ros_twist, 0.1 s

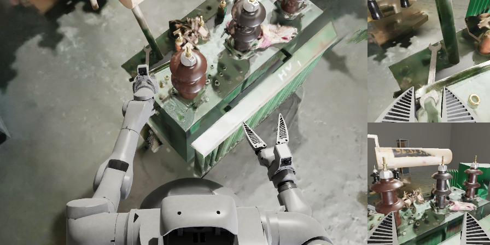R 382 -240 291, 95 18 -24, 18 -98 0, 119. L 686 198 45, 68 9 -72, 11 -99 -2, 48. Camera -22 13 1410, 34 1 -94, -1 -100 -2

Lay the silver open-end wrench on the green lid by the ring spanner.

right_twist: {linear: {x: 0.000, y: 0.000, z: 0.000}, angular: {x: 0.00, y: 0.00, z: 0.00}}
right_gripper: {position: 0.120}
left_twist: {linear: {x: 0.000, y: 0.000, z: 0.000}, angular: {x: 0.00, y: 0.00, z: 0.00}}
left_gripper: {position: 0.050}
